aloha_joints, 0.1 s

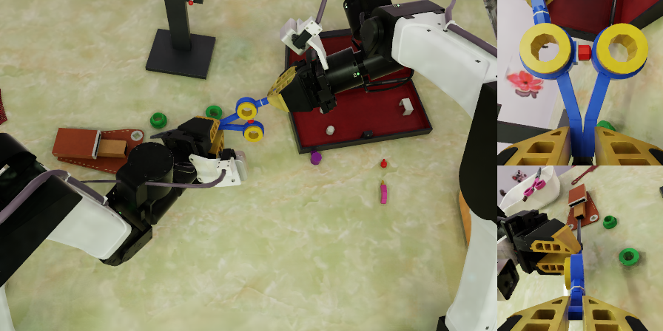R joints 13 122 95 -52 -63 -50, 389 -66 131, -12 88 -45, 89 -10 -44, 7. L joints -41 113 32 68 -7 63, 362 30 76, 82 -52 -23, -40 -25 -88, 16. Camera 2 3 707, 42 -4 -91, -2 -100 4
[-0.720, 1.968, 0.552, 1.195, -0.123, 1.102, 0.18, 0.228, 2.138, 1.650, -0.912, -1.097, -0.876, 0.08]

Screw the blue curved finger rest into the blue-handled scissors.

[-0.720, 1.968, 0.552, 1.195, -0.123, 1.102, 0.00, 0.229, 2.143, 1.656, -0.911, -1.099, -0.855, 0.32]
